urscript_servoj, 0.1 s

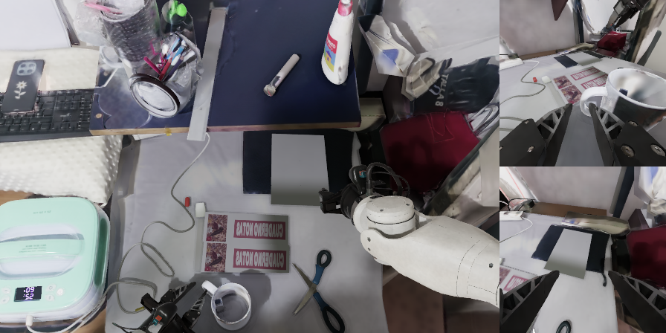R joints 35 -40 -59 -112 124 6 -28, 509 -199 162, 65 16 -74, 24 -97 1, 82. L joints 137 -64 -90 -132 -8 17 -17, 297 115 67, 73 -51 -45, -57 -82 0, 27. Camera 102 -8 1051, 46 1 -89, 3 -100 0
servoj([0.6168, -0.6985, -1.0275, -1.9614, 2.1679, 0.1079, -0.4836]) # right
rq_move(2) # right
servoj([2.3987, -1.1143, -1.5670, -2.2967, -0.1418, 0.2884, -0.2985]) # left
rq_move(170) # left

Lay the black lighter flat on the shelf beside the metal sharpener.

rq_move(0) # right
servoj([2.4823, -1.1153, -1.6233, -2.3359, -0.1731, 0.2023, -0.3144]) # left
rq_move(168) # left
